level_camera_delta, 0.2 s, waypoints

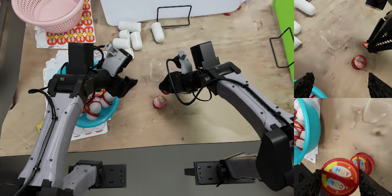R 65 697 283, -67 73 11, 74 64 20, 48. L -69 617 288, 60 69 41, 69 -18 -70, 71. Camera 815, -1 94 33, 100 1 0

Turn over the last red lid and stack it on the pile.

R501517490511496472489 L476514498485484524501
